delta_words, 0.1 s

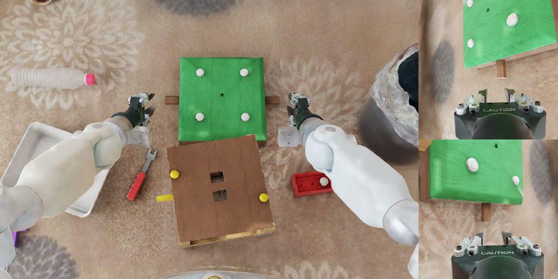R 221 1163 534, -13 70 70, 0 -71 71, 36. L -156 1162 534, 29 68 68, -1 71 -71, 35. Camera 1238, 0 94 34, 100 0 0

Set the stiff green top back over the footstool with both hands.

R left 30 down 20 away 5 tipaway 0 open 1 L right 30 down 21 away 3 tipaway 0 open 1
